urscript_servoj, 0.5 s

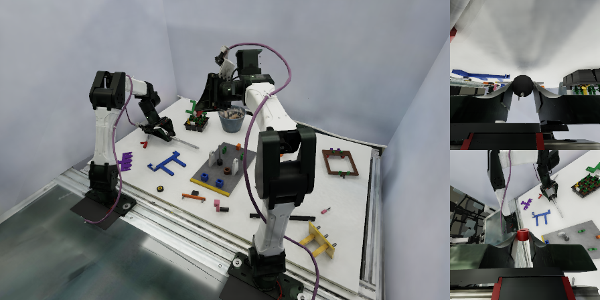R joints 35 90 93 -31 -49 9, 254 38 334, 3 95 -31, 85 -19 -50, 25. L joints 18 125 93 -67 23 -71, 379 325 40, -2 -42 -91, 100 2 -3, 46. Camera -290 -340 692, 68 37 -63, 47 -88 -1
servoj([0.6139, 1.5731, 1.6196, -0.5485, -0.8634, 0.1554]) # right
rq_move(182) # right
servoj([0.3077, 2.1813, 1.6263, -1.1705, 0.4026, -1.2450]) # left
rq_move(122) # left

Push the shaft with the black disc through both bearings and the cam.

servoj([0.5463, 1.7061, 1.6888, -0.9246, -0.8086, -0.4038]) # right
rq_move(255) # right
servoj([0.2233, 1.9570, 1.3988, -1.0974, 0.5030, -1.3192]) # left
rq_move(252) # left
